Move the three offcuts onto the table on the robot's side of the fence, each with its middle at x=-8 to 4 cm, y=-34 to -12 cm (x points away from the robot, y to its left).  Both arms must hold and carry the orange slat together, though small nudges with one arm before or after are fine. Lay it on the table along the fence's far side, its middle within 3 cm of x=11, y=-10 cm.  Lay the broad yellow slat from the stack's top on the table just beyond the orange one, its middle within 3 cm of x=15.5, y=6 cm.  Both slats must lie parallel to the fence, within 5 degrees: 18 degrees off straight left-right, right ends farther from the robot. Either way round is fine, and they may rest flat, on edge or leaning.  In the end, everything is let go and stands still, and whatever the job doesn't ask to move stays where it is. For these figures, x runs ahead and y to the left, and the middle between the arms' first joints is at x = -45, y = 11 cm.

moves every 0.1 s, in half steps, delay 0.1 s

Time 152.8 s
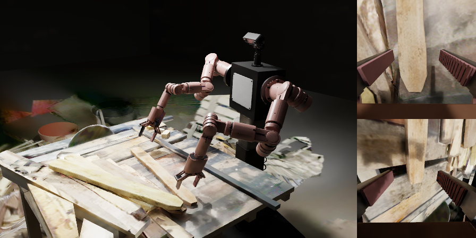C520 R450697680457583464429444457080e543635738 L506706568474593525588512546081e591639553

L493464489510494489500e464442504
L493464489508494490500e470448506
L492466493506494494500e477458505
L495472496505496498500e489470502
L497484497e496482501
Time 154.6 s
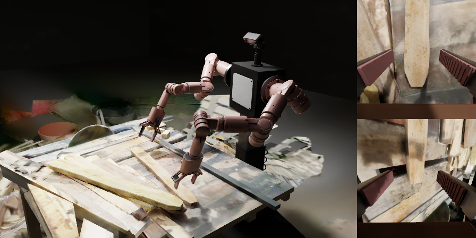C520 R450697680457583464429444457080e543635738 L504703566479593531586502551081e584628554

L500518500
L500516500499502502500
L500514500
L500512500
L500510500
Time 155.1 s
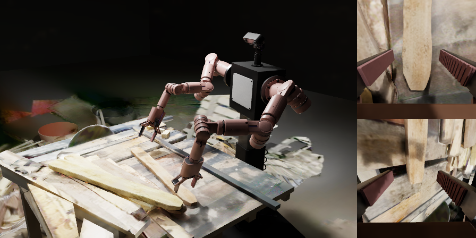C520 R450697680457583464429444457080e543635738 L504707565479593531586503551081e584630555

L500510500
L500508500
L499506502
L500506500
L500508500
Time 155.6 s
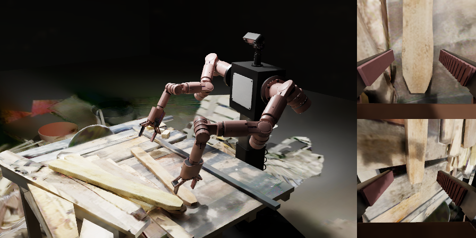C520 R450697680457583464429444457080e543635738 L504709565479593531586503551081e584631555

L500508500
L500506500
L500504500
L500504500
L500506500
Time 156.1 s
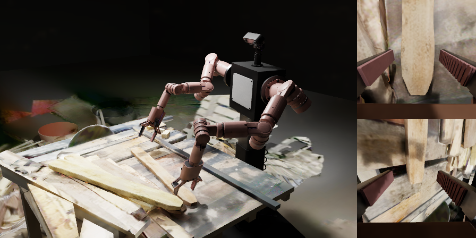C520 R450697680457583464429444457080e543635738 L504711565479593531586503551081e584631555

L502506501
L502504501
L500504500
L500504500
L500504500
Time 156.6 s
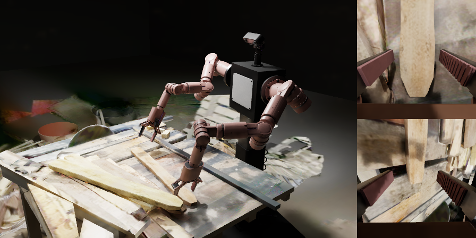C520 R450697680457583464429444457080e543635738 L504712565479593531586503551081e584632555

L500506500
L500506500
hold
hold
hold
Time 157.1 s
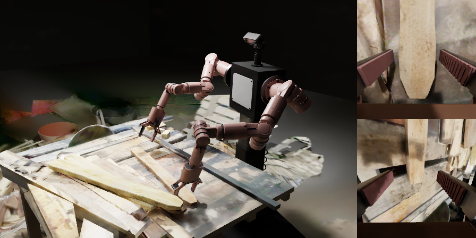C520 R450697680457583464429444457080e543635738 L504713565479593531586503551081e584632556

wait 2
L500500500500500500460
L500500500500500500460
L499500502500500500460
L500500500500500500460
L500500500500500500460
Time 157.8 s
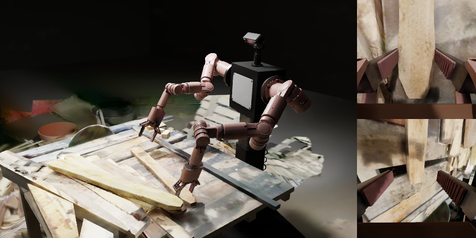C520 R450697680457583464429444457080e543635738 L504713565479593531586503551062e584632555

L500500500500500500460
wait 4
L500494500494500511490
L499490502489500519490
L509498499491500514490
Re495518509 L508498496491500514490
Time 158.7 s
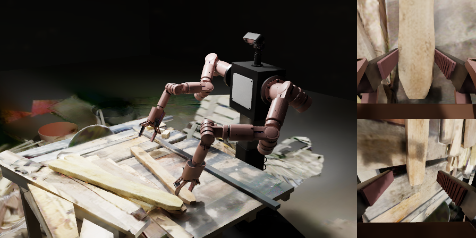C520 R450697680457583464429444457080e543635738 L503712566471592527585513550062e592635551

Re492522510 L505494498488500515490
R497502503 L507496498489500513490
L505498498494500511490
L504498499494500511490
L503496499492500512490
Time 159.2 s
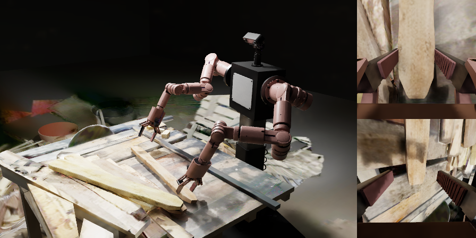C520 R450697680457583464429444457080e542637739 L504711566459589519583527549062e602638546

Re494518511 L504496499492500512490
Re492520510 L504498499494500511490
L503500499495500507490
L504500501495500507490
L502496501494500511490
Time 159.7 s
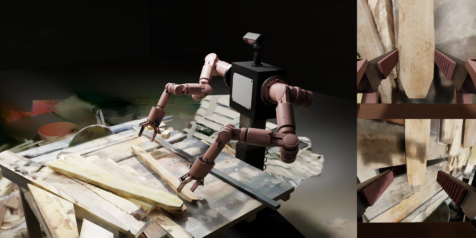C520 R450697680457583464429444457080e541639740 L504710566451586514580538547062e610641545

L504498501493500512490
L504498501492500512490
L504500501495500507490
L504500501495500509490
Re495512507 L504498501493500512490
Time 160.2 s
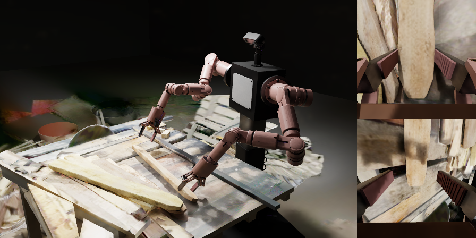C520 R450697680457583464429444457080e541639741 L505709566442581508575549544062e616645545

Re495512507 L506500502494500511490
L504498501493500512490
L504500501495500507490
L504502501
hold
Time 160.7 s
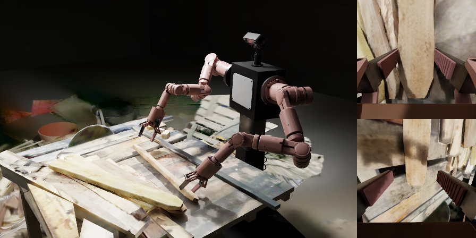C520 R450697680457583464429444457080e541640741 L506709566436576504571557542062e623650546

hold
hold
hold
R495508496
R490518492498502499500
